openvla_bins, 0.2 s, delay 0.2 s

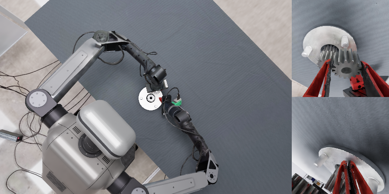R 78 14 1280, -39 -39 83, 4 90 44, 0. L 58 -36 1225, 4 25 97, 97 -23 2, 42. Camera 1303, 1 -4 -100

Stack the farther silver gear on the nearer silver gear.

131 130 123 128 128 128 0 123 134 124 128 128 128 75
